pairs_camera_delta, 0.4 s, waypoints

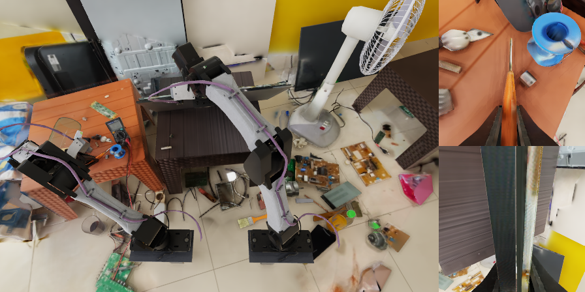R -53 -173 793, -3 -6 100, -12 -99 -6, 18. L -495 54 934, 52 -8 85, 78 46 -44, 12. Camera 828, -3 -52 -85

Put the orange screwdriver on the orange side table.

R: position x=+0 y=-2 z=-3 rotation rx=+0.4 ry=-0.7 rz=+0.5 grip=-12 | L: position x=-14 y=-3 z=+7 rotation rx=+3.8 ry=-4.4 rz=+2.7 grip=-12
